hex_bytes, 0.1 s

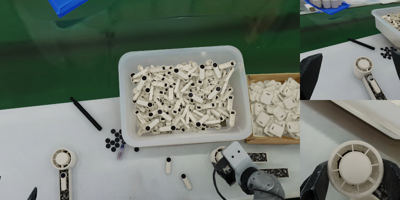R 198 823 59, -38 79 48, 79 0 62, 57. L -295 680 -15, 28 26 92, 96 -2 -28, 82. Camera 867, 0 97 26, 100 0 0

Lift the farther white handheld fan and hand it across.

7F48067F87F37F98037CE800800800800800800000
